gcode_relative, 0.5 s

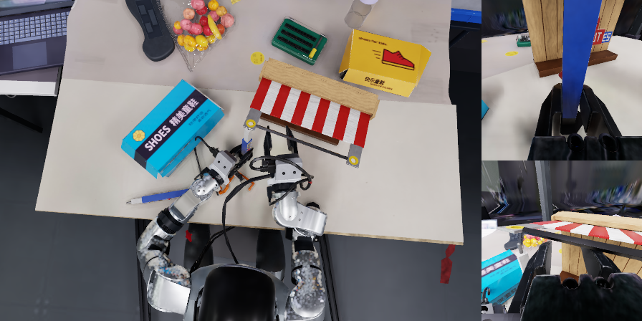R 360 -28 259, 97 24 -1, 24 -97 1, 36. L 359 35 60, 81 -57 -16, -57 -82 1, 18. Camera 154 24 919, 19 3 -98, 17 -99 1

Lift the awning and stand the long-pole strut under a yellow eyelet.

T1 G91 G1 X0.2 Y-0.5 Z-0.3 A0.0 B0.0 C-0.1 S35.3
T2 G91 G1 X-1.4 Y-1.7 Z-2.7 A0.0 B0.0 C0.0 S2.6
